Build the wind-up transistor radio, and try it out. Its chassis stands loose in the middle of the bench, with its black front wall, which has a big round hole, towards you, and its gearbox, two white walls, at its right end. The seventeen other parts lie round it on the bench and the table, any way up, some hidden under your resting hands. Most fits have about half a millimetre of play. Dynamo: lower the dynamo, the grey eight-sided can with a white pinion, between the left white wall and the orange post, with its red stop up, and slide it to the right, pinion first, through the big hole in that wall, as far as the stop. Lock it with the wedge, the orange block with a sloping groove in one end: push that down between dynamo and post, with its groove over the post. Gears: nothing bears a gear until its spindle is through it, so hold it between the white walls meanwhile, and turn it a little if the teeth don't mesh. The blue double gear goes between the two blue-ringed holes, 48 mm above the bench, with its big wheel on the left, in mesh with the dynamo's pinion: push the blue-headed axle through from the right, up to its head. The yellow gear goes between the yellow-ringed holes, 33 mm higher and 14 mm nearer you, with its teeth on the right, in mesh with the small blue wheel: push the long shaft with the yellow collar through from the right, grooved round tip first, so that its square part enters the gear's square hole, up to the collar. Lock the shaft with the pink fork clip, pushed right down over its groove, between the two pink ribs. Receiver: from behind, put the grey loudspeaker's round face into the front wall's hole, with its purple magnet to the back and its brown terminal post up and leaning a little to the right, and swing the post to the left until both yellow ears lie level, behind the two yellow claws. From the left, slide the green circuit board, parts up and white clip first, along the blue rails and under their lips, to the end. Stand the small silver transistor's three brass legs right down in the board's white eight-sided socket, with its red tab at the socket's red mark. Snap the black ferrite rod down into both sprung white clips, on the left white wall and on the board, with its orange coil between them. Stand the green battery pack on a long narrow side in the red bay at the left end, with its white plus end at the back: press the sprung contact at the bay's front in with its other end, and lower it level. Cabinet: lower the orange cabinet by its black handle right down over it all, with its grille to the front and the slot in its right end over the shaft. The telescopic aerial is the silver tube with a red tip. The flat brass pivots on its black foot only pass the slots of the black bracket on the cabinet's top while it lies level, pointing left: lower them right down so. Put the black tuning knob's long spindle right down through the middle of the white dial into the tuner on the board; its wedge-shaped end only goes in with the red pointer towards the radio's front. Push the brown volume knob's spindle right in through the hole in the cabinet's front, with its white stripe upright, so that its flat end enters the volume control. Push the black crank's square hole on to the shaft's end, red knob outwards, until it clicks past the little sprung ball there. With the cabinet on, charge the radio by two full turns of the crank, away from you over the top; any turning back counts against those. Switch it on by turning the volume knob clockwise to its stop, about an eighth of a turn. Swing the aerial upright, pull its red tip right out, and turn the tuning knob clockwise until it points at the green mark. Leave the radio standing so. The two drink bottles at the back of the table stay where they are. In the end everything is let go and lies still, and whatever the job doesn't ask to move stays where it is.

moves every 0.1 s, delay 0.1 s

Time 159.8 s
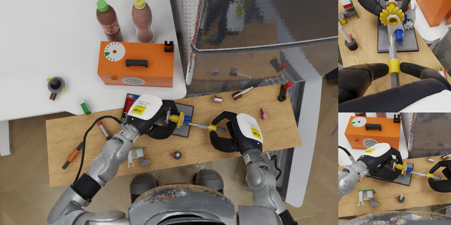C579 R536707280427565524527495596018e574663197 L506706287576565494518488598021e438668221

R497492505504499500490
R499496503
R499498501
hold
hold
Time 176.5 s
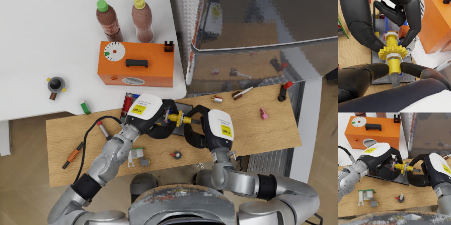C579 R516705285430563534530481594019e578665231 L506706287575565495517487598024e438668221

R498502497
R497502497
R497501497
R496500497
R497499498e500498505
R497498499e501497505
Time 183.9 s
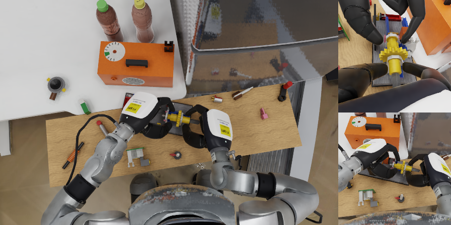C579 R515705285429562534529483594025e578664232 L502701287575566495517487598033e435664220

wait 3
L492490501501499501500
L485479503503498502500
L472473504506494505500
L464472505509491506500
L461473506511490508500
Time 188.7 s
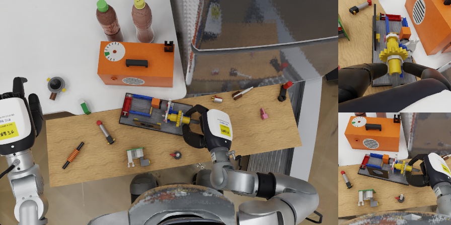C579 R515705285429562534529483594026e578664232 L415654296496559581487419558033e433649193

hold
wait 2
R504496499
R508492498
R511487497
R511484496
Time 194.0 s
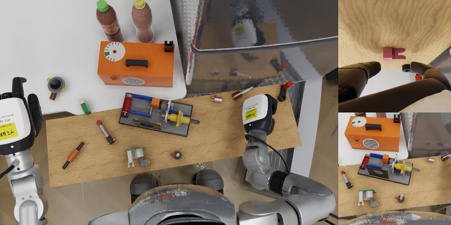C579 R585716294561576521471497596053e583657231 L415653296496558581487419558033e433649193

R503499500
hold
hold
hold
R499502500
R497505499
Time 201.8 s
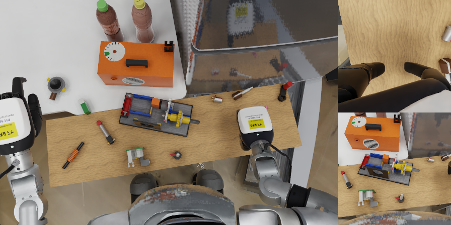C579 R558714279489599508489491599032e588644221 L415653296496558581487419558034e433649193

R468494496502502525500
R468495495502502525500
R470495495501502525500
R470495495501502524500
R470496493500502524500e498505488
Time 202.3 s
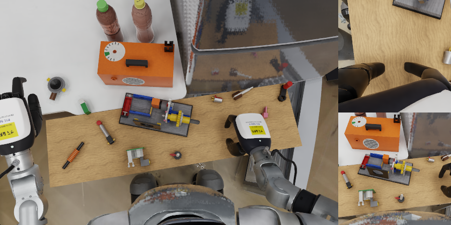C579 R547714275457590508497490599032e589642216 L415653296496558581487419558034e433649193

R470499492500502525500
R470500492500502525500
R479498495500501517500
R481501494500501515500
R481505491499501514500
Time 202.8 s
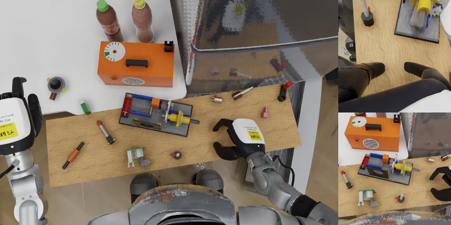C579 R539714273434575509503491600032e587646212 L415653296496558581487419558034e433649193

R481507490498502515500
R484504492499501511500
R488504495499500507500
R491505496500499504500
R493507496500499503500
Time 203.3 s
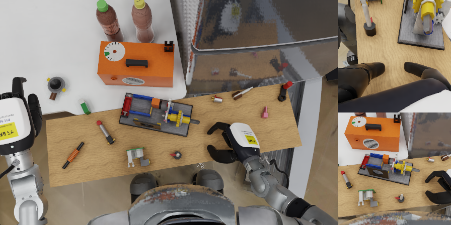C579 R535717271426566510507493600032e586651210 L415653296496558581487419558034e433649193

R492508495499499503500
R492507496499499503500
R492507495499499503500
R492504495499499503500
R493501495
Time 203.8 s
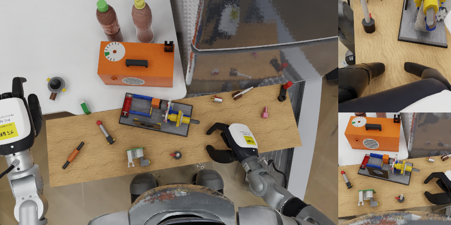C579 R535721271425565510507493600032e585653210 L415653296495558581487419558034e433649193

R493499496
R493498496
R493498496
R493498496
R494499497
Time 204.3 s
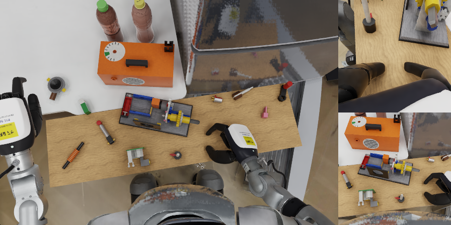C579 R534721270424565509506493600032e585654210 L415653296495558581487419558034e433649193

R495499498
R497499498
hold
hold
hold
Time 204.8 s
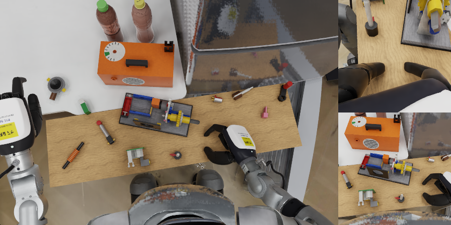C579 R533720270423564509506494600032e585654210 L415653296496558581487419558034e433649193

hold
R503491505501502500500
R505482510502504500500
R511478523505511501500
R517479534508516502500
R517485531507515502500
R521487530507515501500
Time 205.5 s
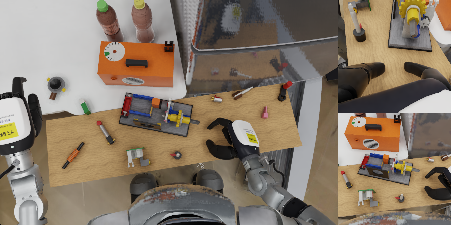C579 R536714277424561522519489597032e585653209 L415653296496558581487419558034e433649193

R523486532508517501500
R520487528507514501500
R523487527507515501500
R527486529507518501500
R523488524506515501500
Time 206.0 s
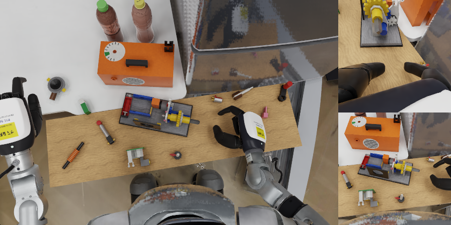C579 R543710288430556544541481589032e583657209 L415653296496558581487419558034e433649193

R527489522506516501506
R531487523507518502506
R537486525507522503500
R540487523506523502500
R541489518505523502505
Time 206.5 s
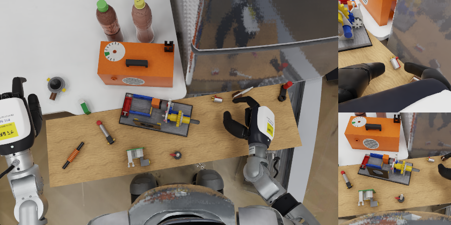C579 R554706297442549565564478574032e579662209 L415653296496558581487419558034e433649193

R541491515504524503505
R540493510503524504500
R540495507503524504500
R538498503502523504500
R537500501501523504500e492510507
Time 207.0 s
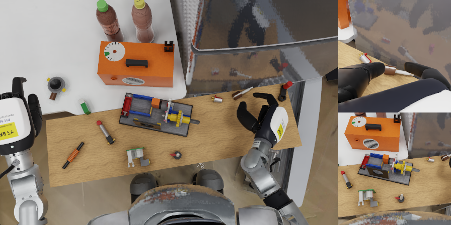C579 R569705301464543583586482547033e574668210 L415653296496558581487419558034e433649193

R534503497499523505500e491510507
R531506493498522506500
R527510489496522508500
R525511488496522508500
R519514486495520508500
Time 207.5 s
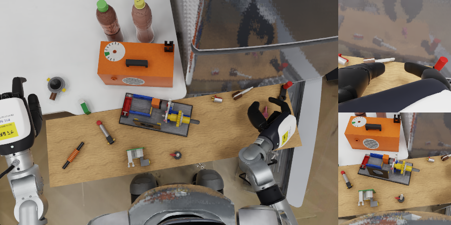C579 R580708299488544589598494517033e569673211 L415653296496558581487419558034e433649193

R513515486495516507500
R510513488495513505500
R506511492496509504500
R503509494497506503500
R501508496498504502500
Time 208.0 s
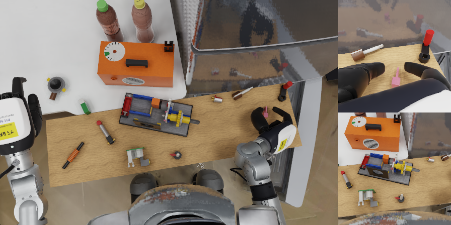C579 R583714294500550587600504498033e564677213 L415653296495558581487419558034e433649193

R500506497499504502500e488506502
R500506497499504502500e487506502
R501505498498503500500
R503504498498502499500
R501503500
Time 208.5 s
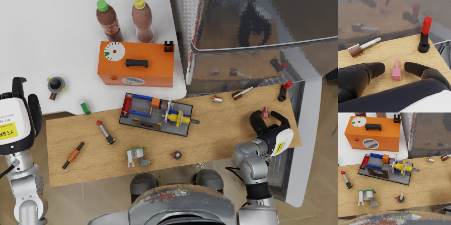C579 R583718292502552585599508493033e560679213 L415653296495558581487419558034e433649193

R501499500
R501498501
R500497502
R500497502
R500497502
R500498502
R500498502
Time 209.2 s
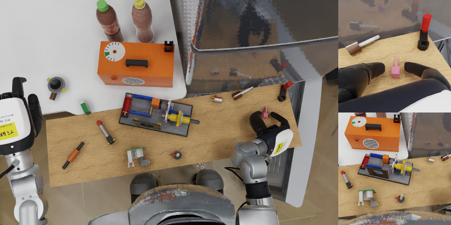C579 R583718292503553585599507492033e560679213 L415653296495558581487419558035e433649193

hold
hold
hold
R499503500
R499506500
R498508500
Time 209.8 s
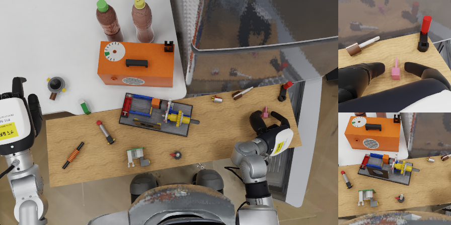C579 R583718292503552585599506492033e560679213 L415653296495558581487419558035e433649193

R498509499
R498507500
R499504500
R499503499
hold
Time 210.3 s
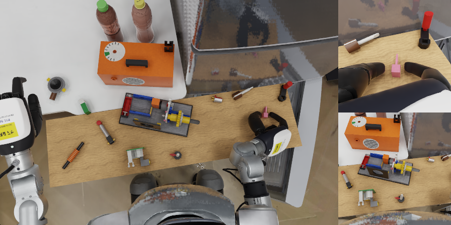C579 R583720292504552585599506492033e559679213 L415653296495558581487419558035e433649193

R499501500500500501464
R499501500500500501464
R500501499500500501489
R500501499500500501491
R500500500500500500491
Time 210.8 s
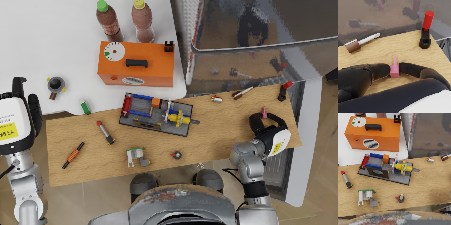C579 R582721292503552585599507492013e559679213 L415653296495558581487419558035e433649193

R501501500500500500491
R500501500
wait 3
R500497499
R500494499
R500491499
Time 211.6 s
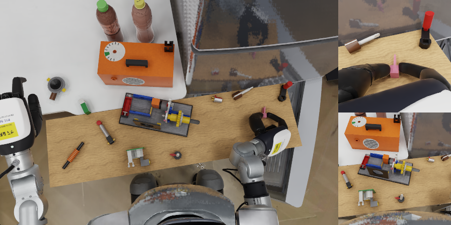C579 R582720292502552585599507493013e559679213 L415653296495558581487419558035e433649193

R502489500
R502480500
R502471500e494503503
R497460497504498500491e495501494
R494454493507495500491
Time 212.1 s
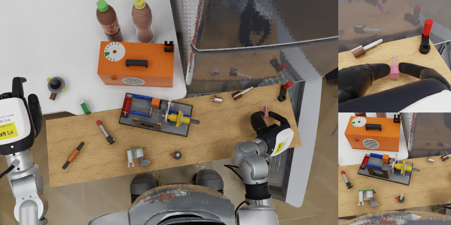C579 R581712292501552585599509493013e560678210 L415653296495558581487419558035e433649193

R488460490512490500491
R481470491516486501491
R478477493519483501491
R477476498521482500491
R477477499521482499491
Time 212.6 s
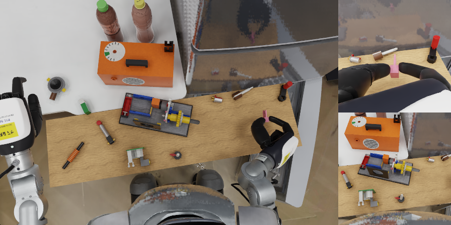C579 R576703285483537592599510514013e562671196 L415653296495558581487419558035e433649193

R478480499521483498491
R479483497520482497491
R480485496519482497491
R481487495517481496491
R481489494516482495491
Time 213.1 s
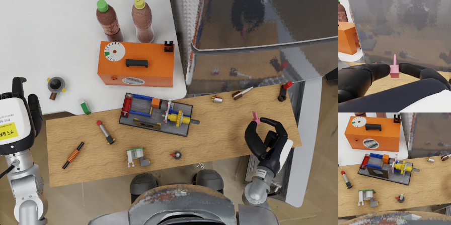C579 R567698283459513591591501541013e563664188 L415653296495558581487419558035e433649193

R481491493515482494491
R482492492514482494491
R482492492514481494491
R483493492513482493491
R484493492513483493491
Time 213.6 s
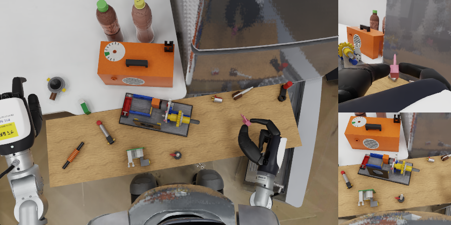C579 R558696280436500576575483563013e565666192 L415653296495558581487419558035e433649193

R485494492512483492491
R487494493512483491491
R488494493511483491491
R489494493511484490491
R489494493511485490491
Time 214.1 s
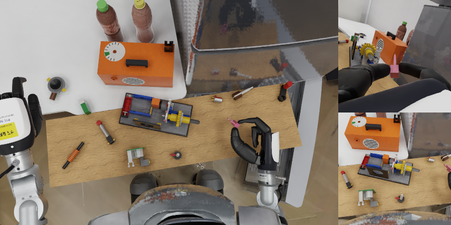C579 R550694279416498554551462577013e567671202 L415653296495558581487419558035e433649193

R489494494510486489491
R490494495510486488491
R490494496510486487491
R490494497510487487491
R490493497510487487491
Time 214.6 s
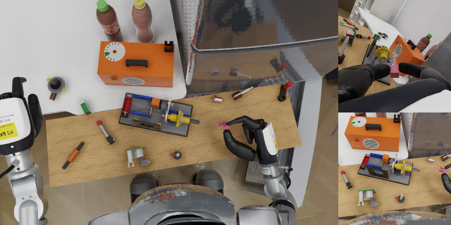C579 R542692277405509531521443580013e570673213 L415653296495558581487419558035e433649193

R490492500511488487491e516490516
R488491501511487486491
R485492500510487486491
R488489504511489486491
R488488506511490485491
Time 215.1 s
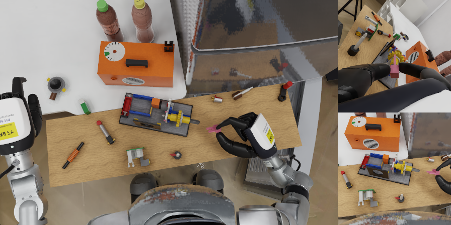C579 R535691275405528511489431572013e575669218 L415653296495558581487419558035e433649193

R487488507511491484491e515484502
R487485509512492485491e516482501
R486483511512492486491
R484481511512493488491
R485481512512494486491
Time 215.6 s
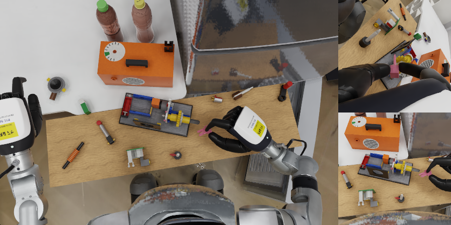C579 R528692275416554499455431557013e580664219 L415653296495558581487419558035e433649193

R485480513512495486491
R485480513512496485491
R484479513512496485491
R484478513512496485491
R483477514512497486491
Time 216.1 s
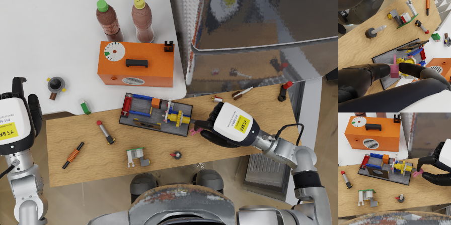C579 R521690276436577499429442540013e583660220 L415653296495558581487419558035e433649193

R482478514512498486491
R481479513512498485491
R481480511512499484491e504492513
R480483509511499484491e503493516
R480485508510500485491
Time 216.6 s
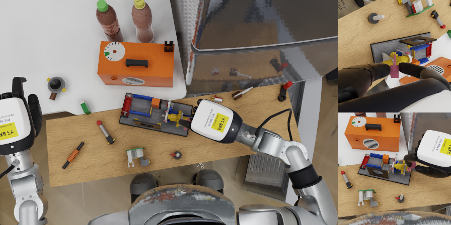C579 R514687279461592511412460526013e583658225 L415653296495558581487419558035e433649193

R480488508510500484491
R481492508510501483491
R481494507510502482491
R482496507510503482491
R483498507510504482491
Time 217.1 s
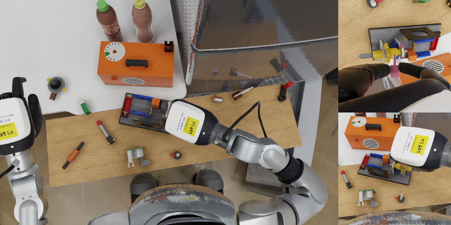C579 R506684282488595528404482520013e578660237 L415653296495558581487419558035e433649193

R484501508511504482491
R485503508511505482491
R485504509512506481491
R485505510513506482491
R492504509509505488491
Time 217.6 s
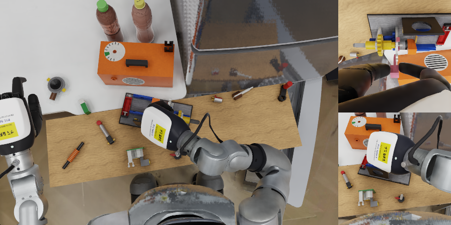C579 R497685285515588545403505523013e564666250 L415653296495558581487419558035e433649193

R499507507505504494491
R501507505503502499491
R498507504
R496504504
R496503504
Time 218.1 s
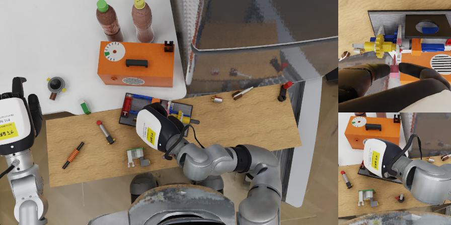C579 R498690286522585548404510527013e559669250 L415653296495558581487419558035e433649193

R496503504
R496503504
R496502504
R497499503
R497496503
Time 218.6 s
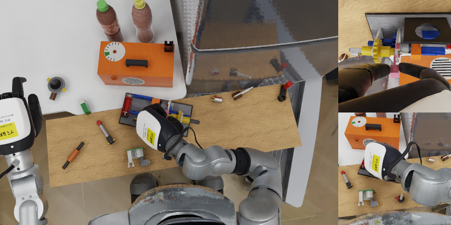C579 R498694286523585548404510527013e559670249 L415653296495558581487419558035e433649193

R497494503
R496494503
R496494503
R496494503
R497494503
R498495502
R498497501
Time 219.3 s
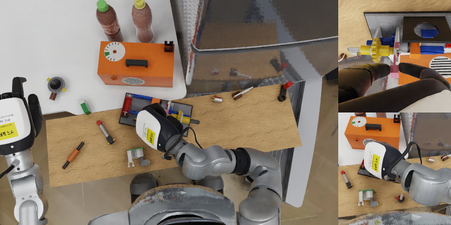C579 R497693287522585549404509527013e559670248 L415653296495558581487419558035e433649193

R499499500
hold
hold
hold
hold
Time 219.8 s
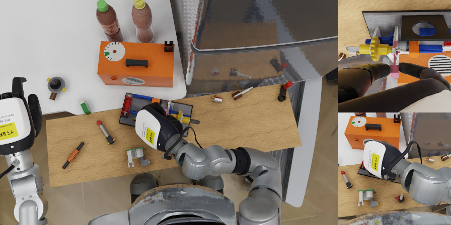C579 R497692287521585549404508527013e560670248 L415653296495558581487419558035e433649193

R500501502500499505491
R500502503501498511491
R499504503501498509491
R498504503502499505491
R496502502
R499503501
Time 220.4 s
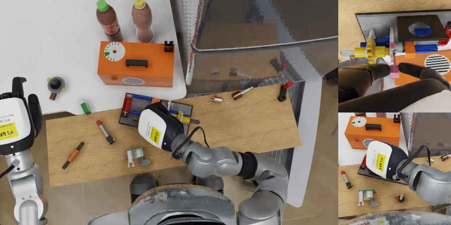C579 R497694288512586550403499525013e564670244 L415653296495558581487419558035e433649193

R500503499
R499502498
R499502498
R499502498
hold
hold
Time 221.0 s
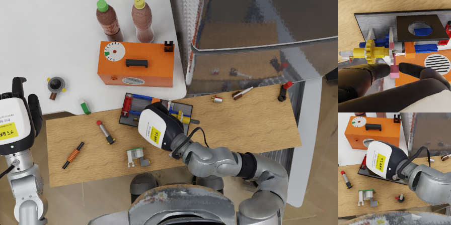C579 R497694287512586550403499525013e564671244 L415653296495558581487419558035e433649193

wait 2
R500502500
R500503500
R501504500
R500503500
R501502500
R501502500
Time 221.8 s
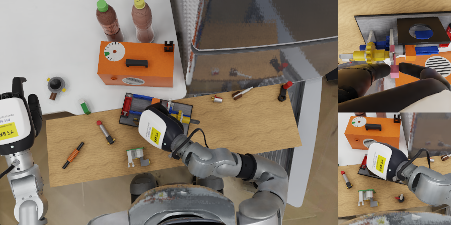C579 R497696287512586549403499525013e564671243 L415653296495558581487419558035e433649193

hold
hold
hold
hold
R500502500
R501504500
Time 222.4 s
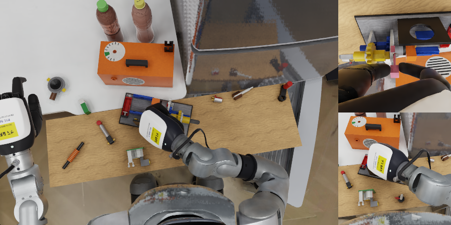C579 R497696287512586550403499525013e565671242 L415653296495558581487419558035e433649193

R501505501
R501505501
R500503501
hold
hold
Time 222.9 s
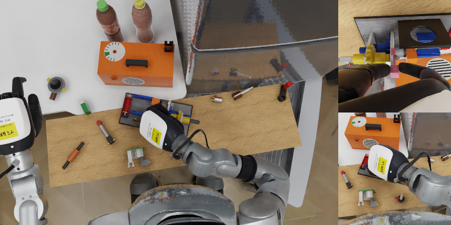C579 R497698287512586550403499525013e565671242 L415653296495558581487419558035e433649193

hold
R501501500
hold
R501503500
R501505500
R501504500
R501502500
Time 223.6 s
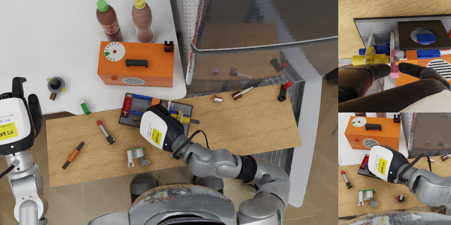C579 R497699287512586550403499525013e565671241 L415653296495558581487419558035e433649193

hold
hold
R501502500
R500503500
R500504501
R500504501
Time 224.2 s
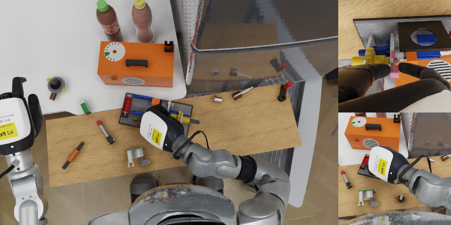C579 R497700287512586550403499525013e565672241 L415653296495558581487419558035e433649193

R500502500
hold
hold
hold
R500501500499500500517
R501500500500500500517
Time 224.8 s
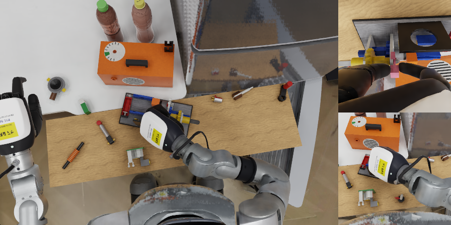C579 R497700287511586550403499525013e565672240 L415653296495558581487419558035e433649193

R500500500500500500512
R499499499500499500505
R499498500500499501505
hold
R499498500
R499499499
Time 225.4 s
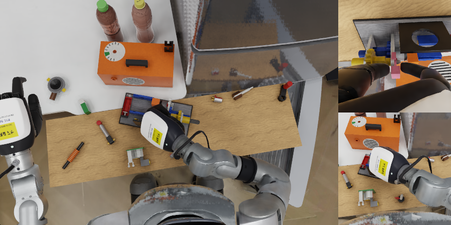C579 R498700287512586550403499525018e566672240 L415653296495558581487419558035e433649193

hold
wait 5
R499496498 L498502502499498495500
R499491496 L496503505499495490500
R499488495 L493517508498493484500
R498486494 L492532508498491481500
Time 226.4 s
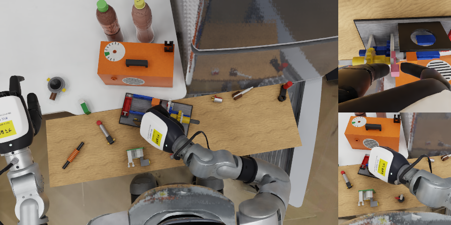C579 R497698286511586550403499524019e565671241 L414654297497559581478421557036e433651194

R498490496 L494531505497493486500
R497486494 L492535504496493486496
R497482492 L492537506497492485500
R497484492 L494531506498494487500
R498478491 L495531505497494488500
